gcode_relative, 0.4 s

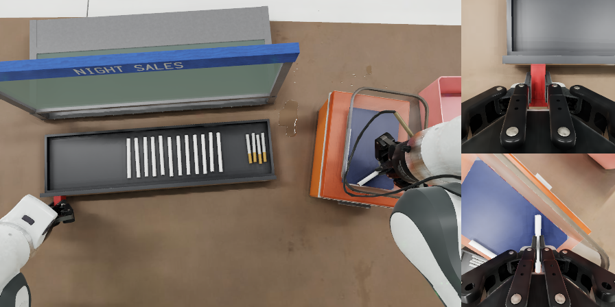R 521 -304 176, -1 0 -100, -84 -54 0, 6. L 449 401 44, 34 3 -94, 8 -100 0, 18. Camera 446 18 877, 15 -2 -99, 0 -100 2

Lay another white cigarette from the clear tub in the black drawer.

T1 G91 G1 X11.2 Y46.9 Z52.5 A-0.1 B0.0 C10.7 S0.3
T2 G91 G1 X0.0 Y0.0 Z0.0 A0.0 B0.0 C0.0 S0.0
